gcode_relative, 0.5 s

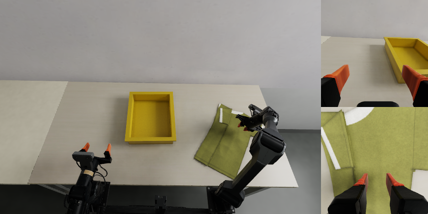R 387 -479 60, 21 14 -97, -45 -87 -22, 35. L 178 298 173, 97 -3 -23, -2 -100 7, 100. Camera -138 0 996, 56 1 -83, 5 -100 2

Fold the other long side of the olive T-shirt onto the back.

T1 G91 G1 X3.7 Y-14.1 Z-11.0 A-6.0 B2.5 C0.3 S36.2
